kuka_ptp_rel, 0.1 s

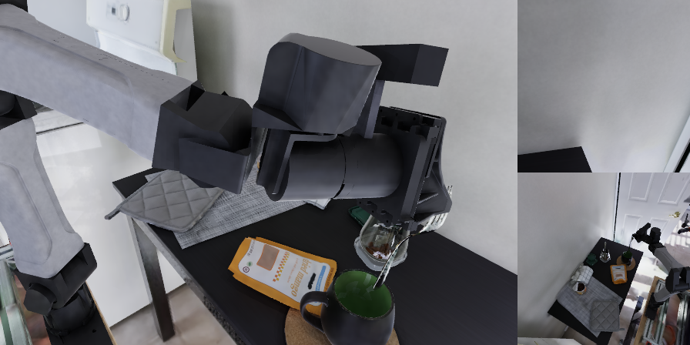R joints -54 88 71 6 -31 -18, 343 -342 307, 91 -37 -16, -34 -92 20, 1. Camera 29 -422 510, 54 65 -54, 77 -64 2

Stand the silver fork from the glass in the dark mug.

PTP_REL {A1 -0.57, A2 -0.11, A3 -2.91, A4 3.04, A5 -0.44, A6 0.41}
GRIP(0.0)
